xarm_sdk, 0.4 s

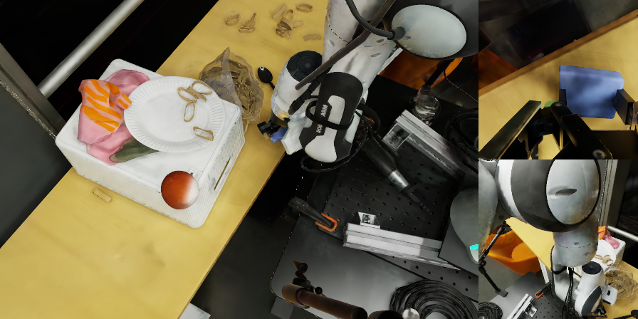R 476 -73 34, 13 -11 -99, 52 85 -3, 52. Camera 333 414 945, 19 -36 -91, -88 -47 0
arm.set_servo_cartesian([476.4, -73.2, 34.1, -178.2, 9.6, 148.8])
arm.set_gripper_position(498)

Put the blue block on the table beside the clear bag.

arm.set_servo_cartesian([477.5, -69.8, 19.5, -179.0, 8.8, 148.1])
arm.set_gripper_position(682)
